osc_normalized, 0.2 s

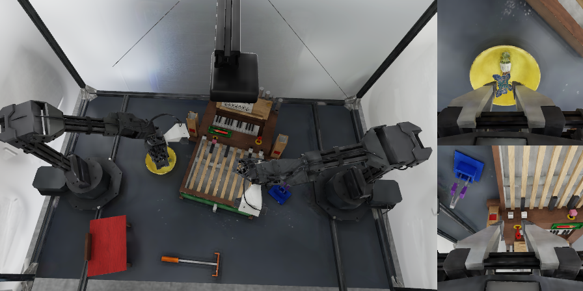R 15 -124 206, 34 -8 -94, 24 97 0, 27. L 104 226 75, 0 0 -100, -92 -39 0, 24. Camera -283 6 998, 43 0 -90, 4 -100 2

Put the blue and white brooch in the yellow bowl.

[0.000, 0.000, 0.000, 0.000, 0.000, 0.000, 0.14, -0.001, 0.001, -0.103, 0.000, 0.000, 0.000, 1.00]
